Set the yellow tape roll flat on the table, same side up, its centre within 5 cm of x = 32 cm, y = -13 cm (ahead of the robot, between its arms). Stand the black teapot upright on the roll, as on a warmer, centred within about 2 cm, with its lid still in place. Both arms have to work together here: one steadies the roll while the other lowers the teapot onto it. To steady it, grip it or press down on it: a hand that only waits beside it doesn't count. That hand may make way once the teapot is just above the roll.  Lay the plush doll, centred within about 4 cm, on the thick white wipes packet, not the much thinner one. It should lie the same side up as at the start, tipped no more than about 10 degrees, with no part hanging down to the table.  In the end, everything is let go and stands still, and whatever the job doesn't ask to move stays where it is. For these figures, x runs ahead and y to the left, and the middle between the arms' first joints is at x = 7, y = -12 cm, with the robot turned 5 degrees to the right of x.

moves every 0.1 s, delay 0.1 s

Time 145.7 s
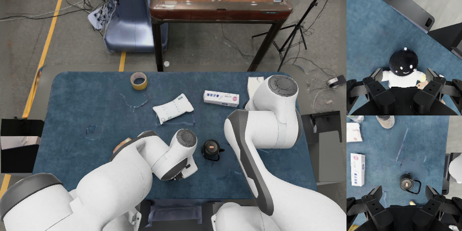C567 R565702320501600501498501400085e563618201 L496757290484598486417479448085e448610243

L495534498
L497531498
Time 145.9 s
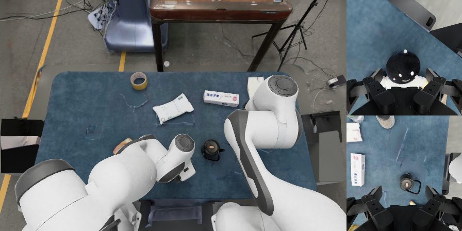C567 R565702320501600501498501400085e563618201 L495765289484598486417480448085e452611249

L499518499500500500460
L500506500500500500460
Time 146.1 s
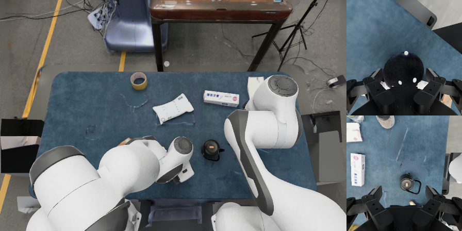C567 R565702320501600501498501400085e563618201 L494771288484598486417479448083e455612255

L500499502500500500460
L500500500500500501460
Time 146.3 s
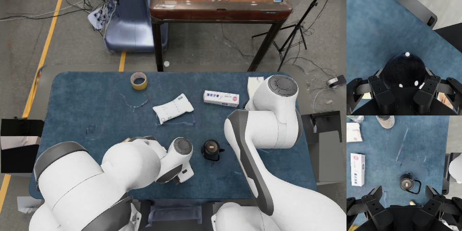C567 R565702320501600501498501400085e563618201 L494771288484598486417480448068e456613257

L500502500500500500460
L500502499500500500460
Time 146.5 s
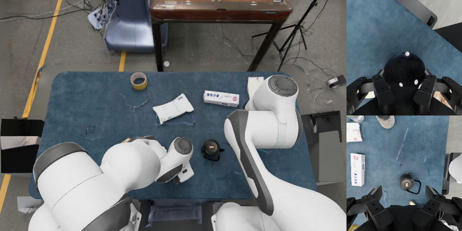C567 R565702320501600501498501400085e563618201 L494771288484598487417479448062e455613257

L500493499500500500460
L500484499500500500460
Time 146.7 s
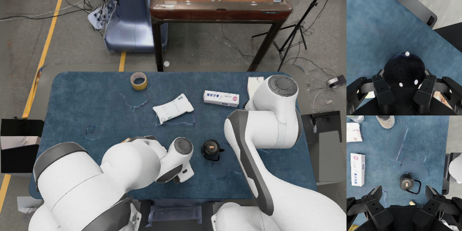C567 R565702320501600501498501400085e563618201 L494771288484598487417479448062e455612255

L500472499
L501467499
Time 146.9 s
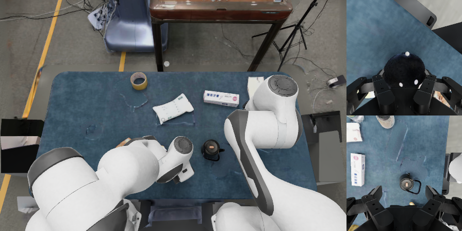C567 R565702320501600501498501400085e563618201 L494767288484598487417479448062e453612252

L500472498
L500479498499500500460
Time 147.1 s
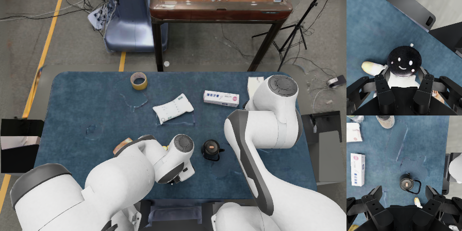C567 R565702320501600501498501400085e563618201 L494761289484598487417480448052e449610244

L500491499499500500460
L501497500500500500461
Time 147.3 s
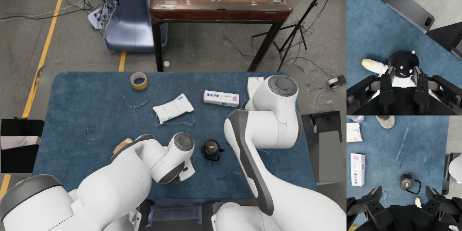C567 R565702320501600501498501400085e563618201 L494757288484598487417479448036e447610240

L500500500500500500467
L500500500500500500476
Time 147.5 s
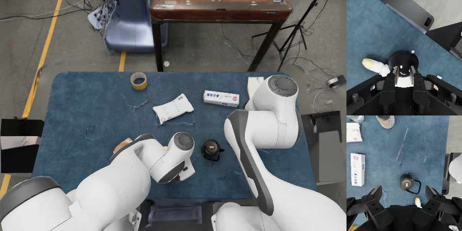C567 R565702320501600501498501400085e563618201 L494757288484598487417479448015e446610239

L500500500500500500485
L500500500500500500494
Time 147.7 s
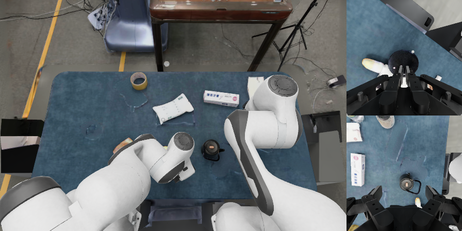C567 R565702320501600501498501400085e563618201 L494757288484598486417479448004e446610239

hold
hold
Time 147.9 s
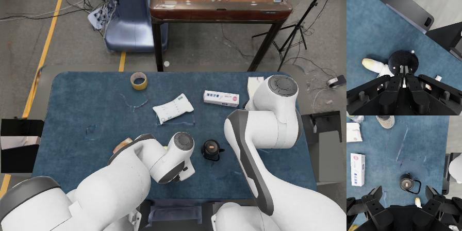C567 R565702320501600501498501400085e563618201 L494757288484598486417479448001e446610239

L501493501499506499515
L502486501498511498515
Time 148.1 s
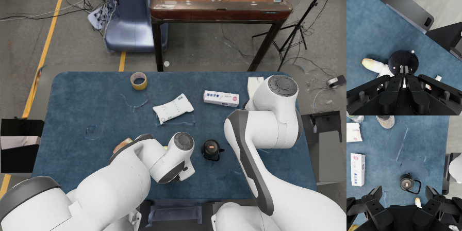C567 R565702320501600501498501400085e563618201 L494756288484598487416479450002e446610239

L502484502497517498540
L503487501496522497532
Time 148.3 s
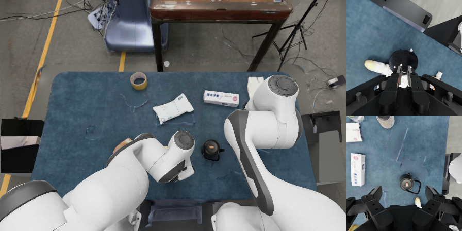C567 R565702320501600501498501400085e563618201 L494752289484598487410480462019e444610237

L503496501496523497540
L503498503496523496540
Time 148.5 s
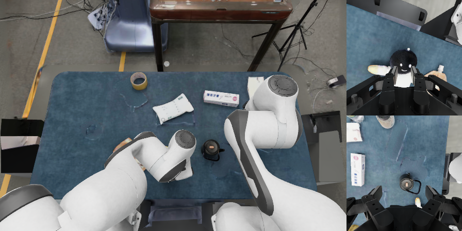C567 R565702320501600501498501400085e563618201 L495751289484598487405481475032e443610236

L502500502497518497540
L502500502497513498540
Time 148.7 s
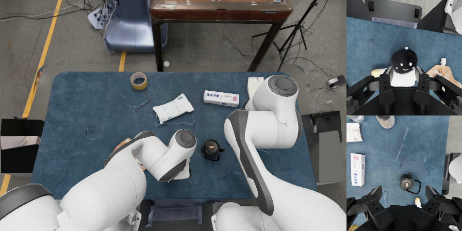C567 R565702320501600501498501400085e563618201 L495751289484598487402483491048e443610236

L501501501499507499533
L501501501499501500524
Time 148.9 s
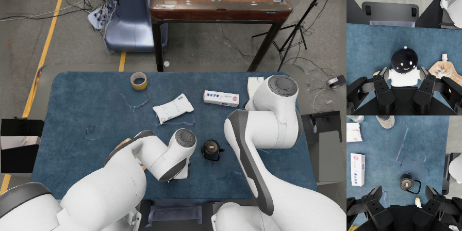C567 R565702320501600501498501400085e563618201 L495751290484598487401484499065e442610237

L501500500500500500516
L501500500500500500507
